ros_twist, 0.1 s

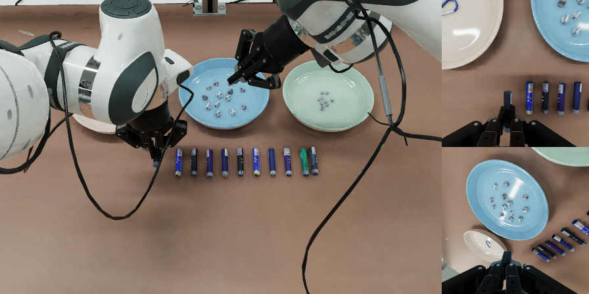R 631 -45 135, 3 63 -78, -83 -41 -37, 3. L 512 109 58, 0 -2 -100, -1 -100 2, 12. Camera -8 -2 854, 55 -1 -83, -1 -100 1

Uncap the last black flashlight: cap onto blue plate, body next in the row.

right_twist: {linear: {x: 0.023, y: 0.000, z: -0.079}, angular: {x: -0.02, y: 0.08, z: -0.23}}
right_gripper: {position: 0.000}
left_twist: {linear: {x: -0.001, y: 0.005, z: -0.042}, angular: {x: 0.00, y: 0.01, z: -0.03}}
left_gripper: {position: 0.000}
